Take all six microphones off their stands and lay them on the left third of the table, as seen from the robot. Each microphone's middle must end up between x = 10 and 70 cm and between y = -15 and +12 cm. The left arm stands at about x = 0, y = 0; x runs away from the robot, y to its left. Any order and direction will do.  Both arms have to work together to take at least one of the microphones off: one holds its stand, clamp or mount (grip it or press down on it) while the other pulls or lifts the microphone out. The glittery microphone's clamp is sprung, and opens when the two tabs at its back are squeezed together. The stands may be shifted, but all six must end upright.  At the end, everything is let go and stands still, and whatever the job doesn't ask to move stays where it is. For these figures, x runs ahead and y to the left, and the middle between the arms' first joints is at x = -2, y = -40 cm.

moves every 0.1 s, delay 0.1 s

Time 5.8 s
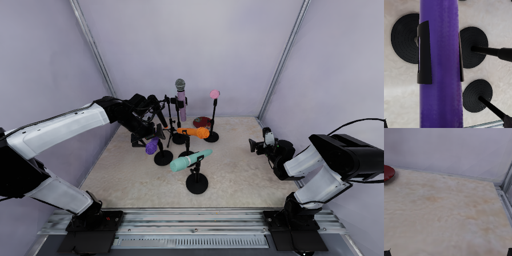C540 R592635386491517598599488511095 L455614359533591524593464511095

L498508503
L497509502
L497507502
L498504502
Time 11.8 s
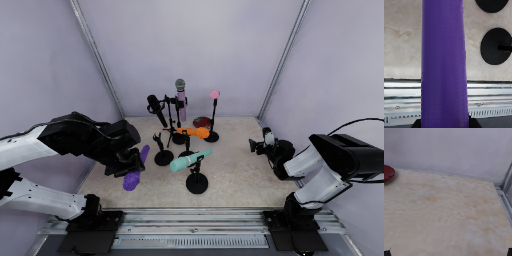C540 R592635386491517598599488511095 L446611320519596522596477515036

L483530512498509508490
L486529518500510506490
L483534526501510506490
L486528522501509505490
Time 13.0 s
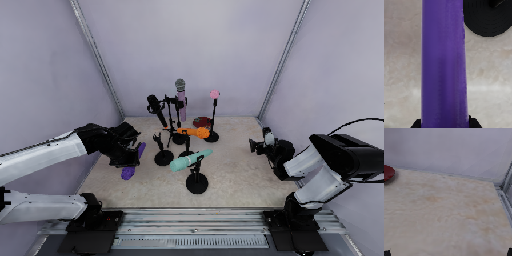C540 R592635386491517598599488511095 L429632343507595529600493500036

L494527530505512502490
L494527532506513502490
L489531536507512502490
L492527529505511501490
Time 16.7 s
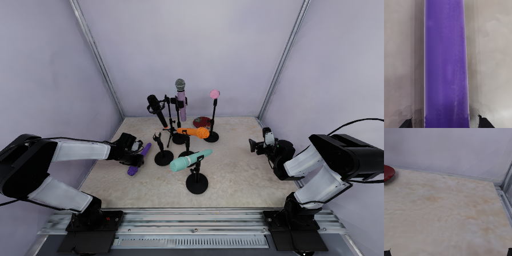C540 R592635386491517598599488511095 L420662365508591542598501478053

L501491502503500499500
L501482505506500498500
L504463508511503497500
L506448508515505497500
L511440502516512498500
L515439497514518500500
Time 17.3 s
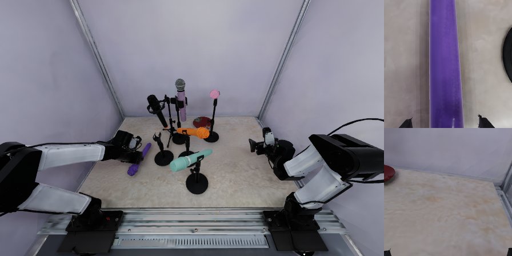C540 R592635386491517598599488511095 L421651367512584553597501475053

L519442493513523502500
L522445490512526504500
L524450486512528504500
L524452484512528505500
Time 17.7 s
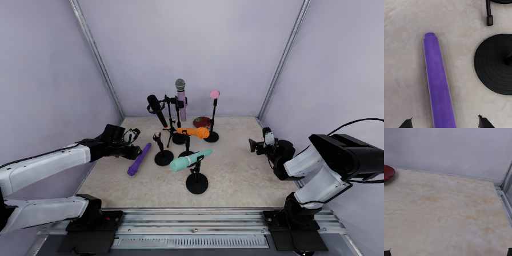C540 R592635386491517598599488511095 L426634366523576561590508456053

L525452485512528504500
L526452486512528504500
L528452488513529504500
L530453488513529503500
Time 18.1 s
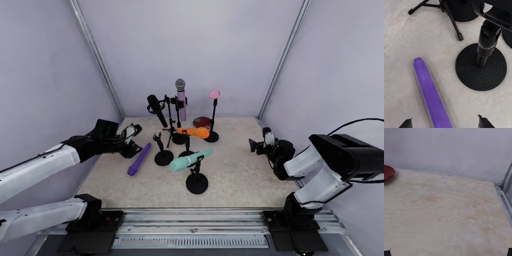C540 R592635386491517598599488511095 L431622363536570562576517437053

L532454489513529503500
L534453491514529503500
L537455493514529502500
L539459495513530502500
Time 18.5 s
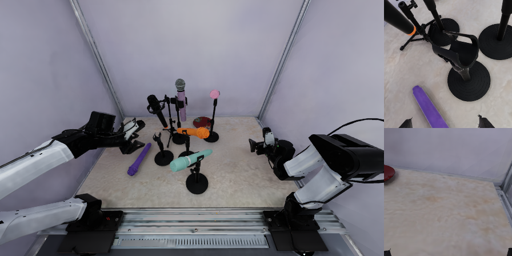C540 R592635386491517598599488511095 L440610361550563560557529423053

L541465496512530503500
L542467496512530503500
L544470496512530502500
L545471495512530501500
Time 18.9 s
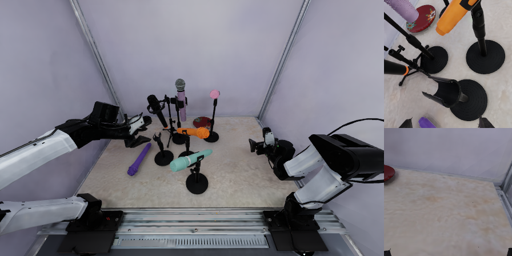C540 R592635386491517598599488511095 L451602361562560551533538414053

L546474495512530501500
L547475495512531500500
L547475495512531500500
L547476494512531500500
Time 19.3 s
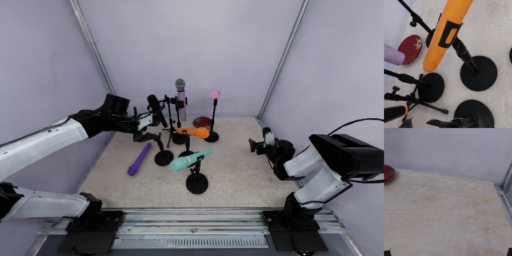C540 R592635386491517598599488511095 L463598362572558538509547412053

L546479493512530499500
L543483491510528499500
L535486490508524499500
L530488491506519499500
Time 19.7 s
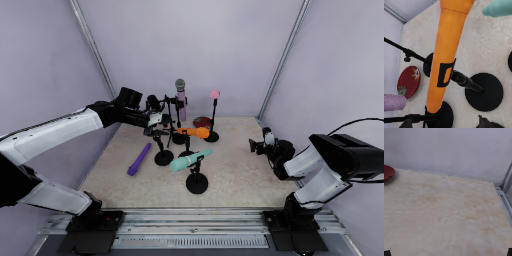C540 R592635386491517598599488511095 L475596363580556524486555418053

L525490490505516498500
L522491490504513498500
L520492491503511498500
L518491493502509498500
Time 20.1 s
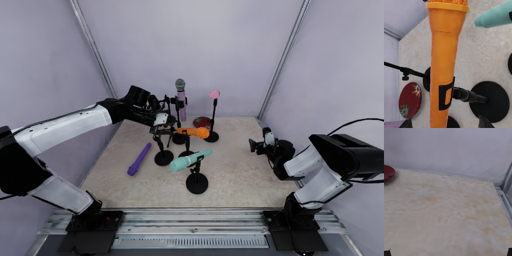C540 R592635386491517598599488511095 L481596362581555517477558422053

L517490493502509498500
L516490493502508498500
L516491493501508498500
L514492492501507498500
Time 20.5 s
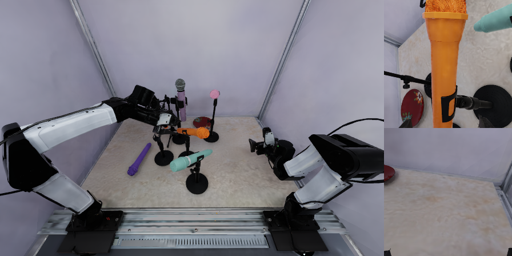C540 R592635386491517598599488511095 L484596363582555515473560425053

L511491492500506498500
L508491492500505498500
L507490492499505498500
L507490493499504498500
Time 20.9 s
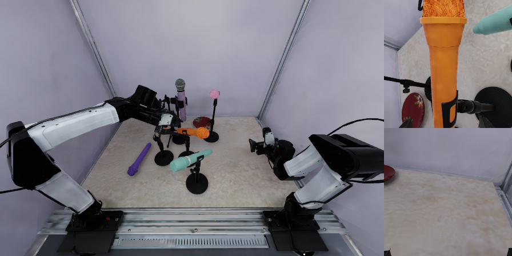C540 R592635386491517598599488511095 L485596363582555513472561426053

L507491493499504498500
L505493493499503498500
L503496495
L501499497
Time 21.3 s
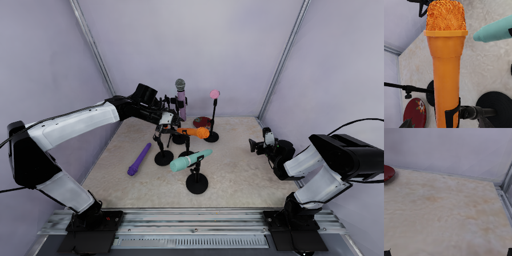C540 R592635386491517598599488511095 L487594361584554510470561426053

hold
hold
hold
hold
L506503501501499500539
